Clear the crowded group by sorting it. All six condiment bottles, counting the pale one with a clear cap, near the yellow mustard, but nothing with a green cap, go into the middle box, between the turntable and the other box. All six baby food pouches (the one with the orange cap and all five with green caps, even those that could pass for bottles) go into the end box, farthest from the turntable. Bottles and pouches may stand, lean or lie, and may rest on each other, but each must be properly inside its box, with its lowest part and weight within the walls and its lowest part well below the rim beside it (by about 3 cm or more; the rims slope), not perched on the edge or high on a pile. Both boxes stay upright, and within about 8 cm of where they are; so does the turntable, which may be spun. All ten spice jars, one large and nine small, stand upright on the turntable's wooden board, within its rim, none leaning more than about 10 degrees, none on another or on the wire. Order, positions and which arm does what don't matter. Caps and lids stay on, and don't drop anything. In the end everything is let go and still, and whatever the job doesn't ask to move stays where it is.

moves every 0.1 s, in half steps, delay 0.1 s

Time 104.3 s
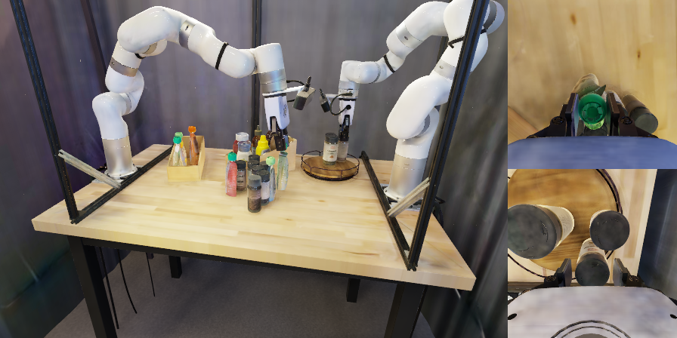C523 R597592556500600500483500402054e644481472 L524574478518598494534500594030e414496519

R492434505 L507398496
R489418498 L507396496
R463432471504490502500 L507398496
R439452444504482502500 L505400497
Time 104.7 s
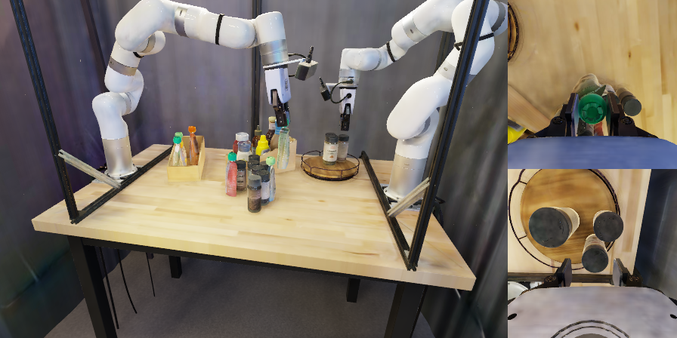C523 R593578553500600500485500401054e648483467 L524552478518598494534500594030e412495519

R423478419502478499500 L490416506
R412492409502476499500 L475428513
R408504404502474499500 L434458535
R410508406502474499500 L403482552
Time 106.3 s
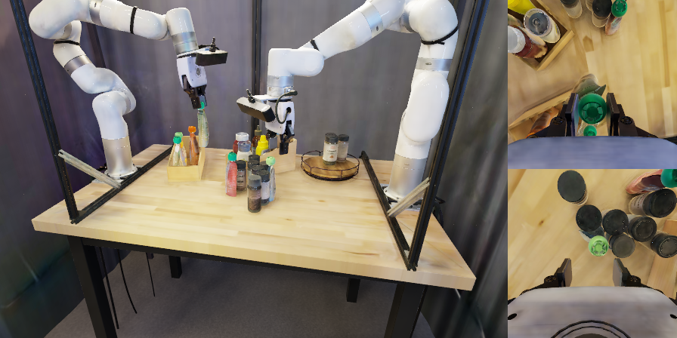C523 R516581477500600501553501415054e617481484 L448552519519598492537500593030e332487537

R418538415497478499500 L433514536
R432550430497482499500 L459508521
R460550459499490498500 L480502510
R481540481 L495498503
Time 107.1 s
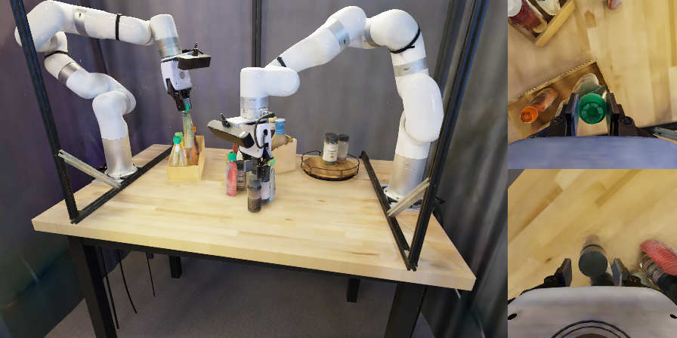C523 R502593462500600500564500423054e597488488 L438555525519598492537500593030e319496539

R501502502 L501504502502504499490
R501508502 L498512501502508499490
R501514502 L493530500501508502490
R501520502 L492546503501506502490
R501522502 L493572500
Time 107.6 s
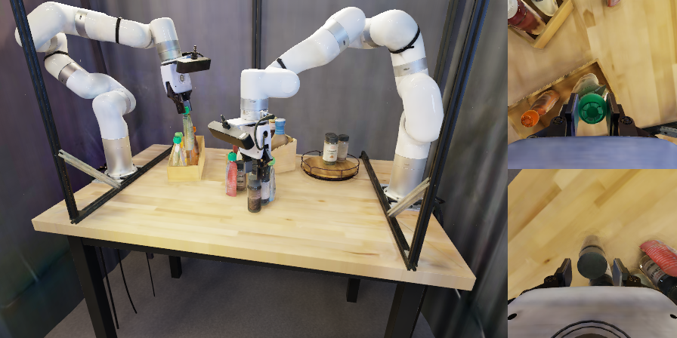C523 R502594462500600500564500423054e597488488 L438559525520598492542499591030e319496540

R501520502498500501500 L493590500
R500516500 L491594501
R503514501 L493590500
R501512502 L496570498
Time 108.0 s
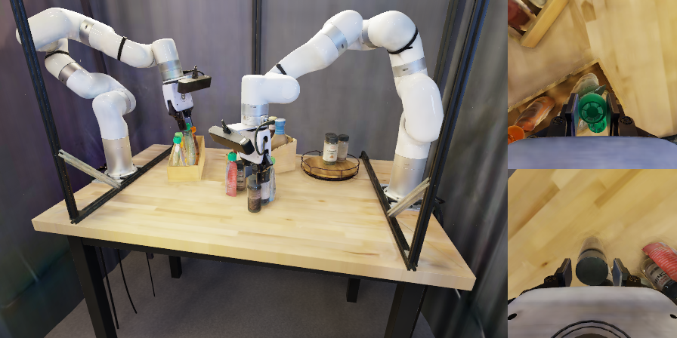C523 R501598462499600500564500423054e596489488 L438575525520598492542499591030e320495540

R500510500 L497552499
R500508500 L502532499
R502506499 L502522499
R500504500500500500460 L500510500500502500514
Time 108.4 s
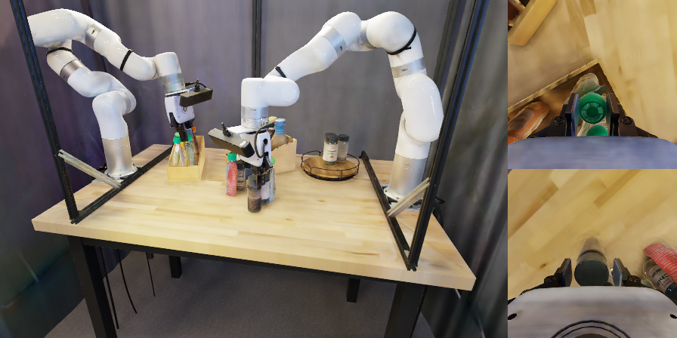C523 R501600462499600500564500423054e595489488 L438585525519598492542499591030e324492540

R500502500500500500460 L500504500500502500514
R500502500500500500460 L500500500500500500513
R500502500500500500460
R500500500502500499460
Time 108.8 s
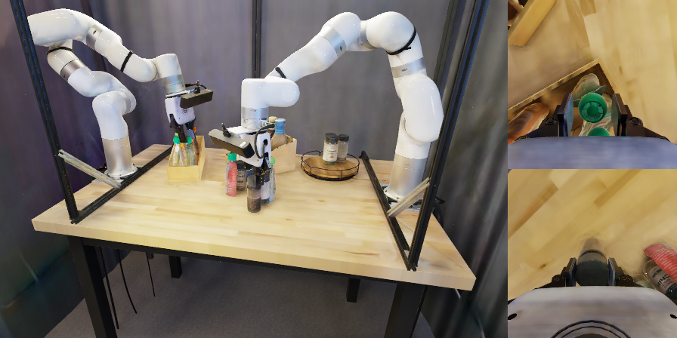C523 R501600462499600500564500423041e595489488 L438585525519598492543499590043e324492540

R500500500502500499460
R500500500
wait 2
R497482499
R493462497
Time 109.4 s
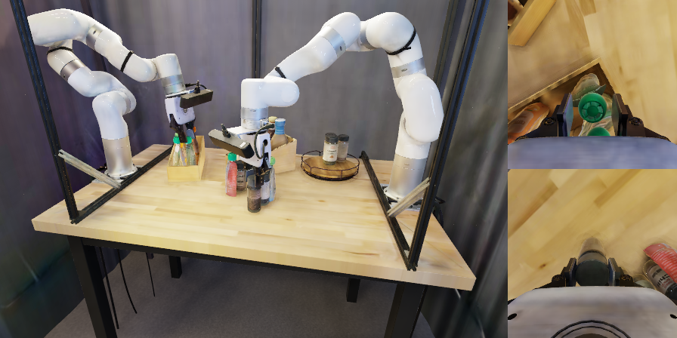C523 R502600462500600500564500423041e595489488 L438585525519598492543499590043e324492540

R488428496 L502500499
R489408498
R488398500 L503490501
R490398499 L504480500
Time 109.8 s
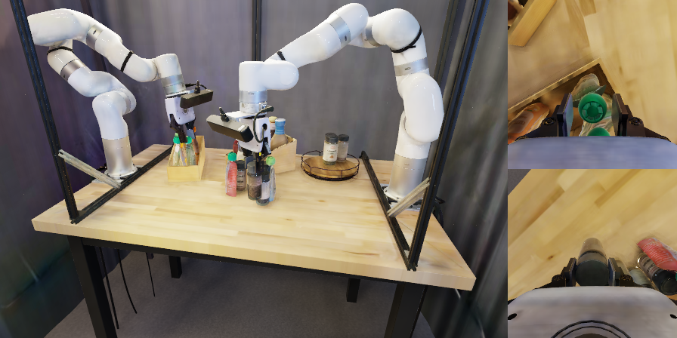C523 R501584462501600500564499423041e599487487 L438585525519598492543499590043e324492540

R493400500 L506460498
R494400499 L504446500
R509412511498506504490 L508442497498498497500
R523424521498512504490 L508446495499496498500
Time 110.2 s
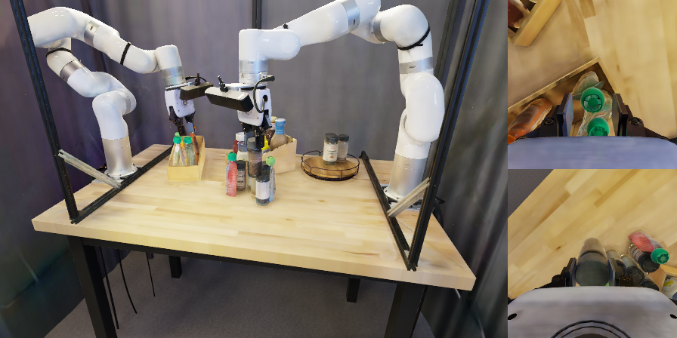C523 R502567462501600500563499422041e605484486 L438577525518598492542500591043e323493540

R561446551501526502490 L521462484501484502500
R590462571501538502490 L533474474501472502500
R603480588503544501490 L546494461502462506500
R605490587503546501490 L560504453503452508500
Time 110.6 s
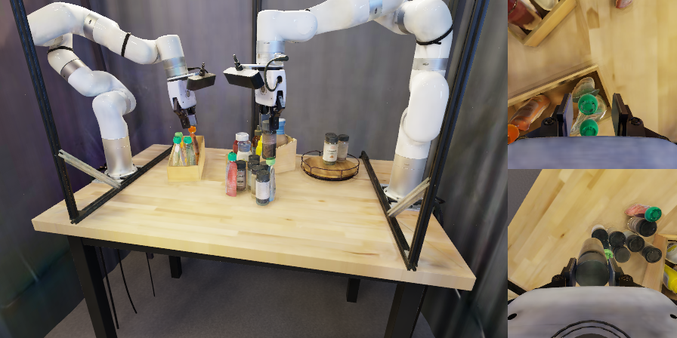C523 R518557475500600499541499409041e624480481 L445570520518598495521501598043e330488537

R606496589503546501490 L567516448503450512500
R605496587503544501490 L569522444502450511500
R607498586500546500490 L572526442499450510500
R606500585500546500490 L571528443499452510500
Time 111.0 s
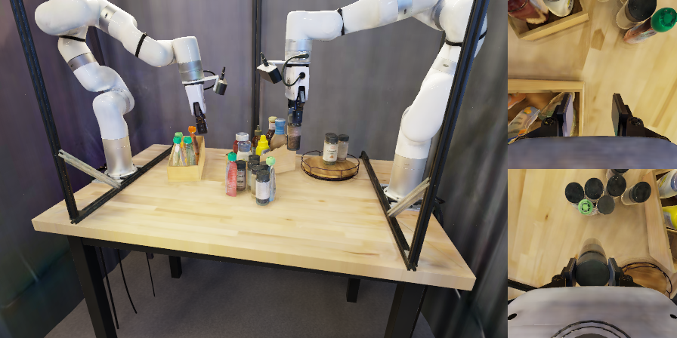C523 R540557493500600499509499400041e644481474 L459574509512599502480500598043e352480531

R605498587501546502490 L571528443496448509500
R604498586501546502490 L570528442496450509500
R606498585500548500490 L567526446495452508500
R605500583500546500490 L564526448493454507500
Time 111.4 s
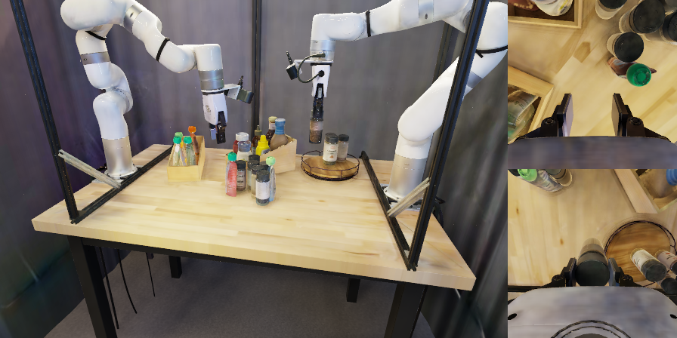C523 R562557511501600500475500403041e657486465 L473579498505600503442500582043e374479528

R605500583499546503490 L551522458494462506500
R605500580499546503490 L542518466496472505500
R605500580501546502490 L527510476497482502500
R604502578500546500490 L518508487498490501500
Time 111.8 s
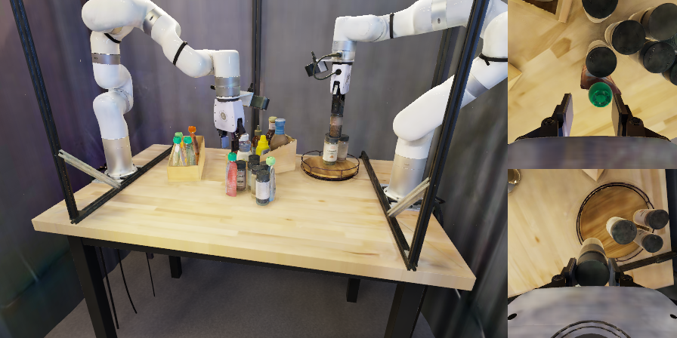C523 R584557528500600500444500417041e661491457 L482583491501600500425500566043e387481527

R597510571498542501490 L508504495
R585518562499538503490
R552522541498526501490
R527524523498514501490
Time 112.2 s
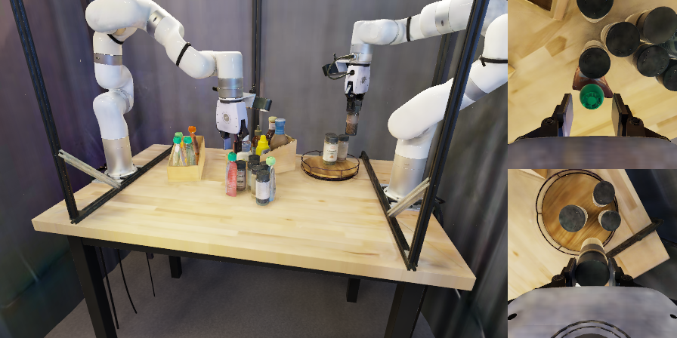C523 R599560540500600500426500433041e660492452 L483583490501600500424500565043e389482527

R511514510
R506504501
hold
hold
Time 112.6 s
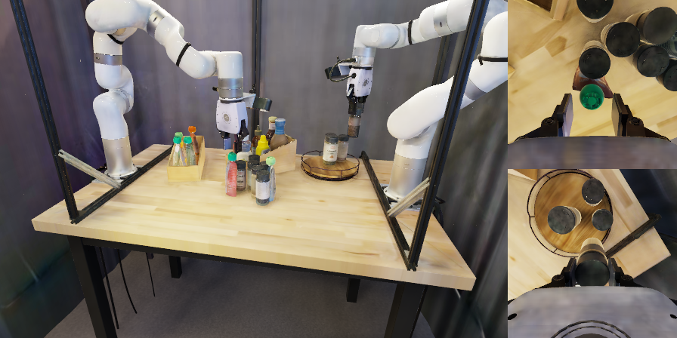C523 R602562542499600500423499436041e659492452 L483583491501600500424500565043e389482527

R503516498 L500504500
R505532497501500497490 L499508498
R506554494 L497514499
R504564495 L498520501
R505572492 L498522501
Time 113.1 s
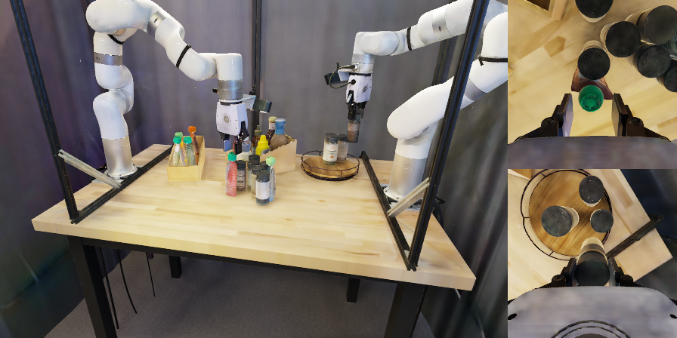C523 R602569543500600501423501436041e659492452 L483585490501600500424501565043e390482527

R503572493 L498520501
R503570493 L498516501
R504570495 L498514501
R501560497 L498512501
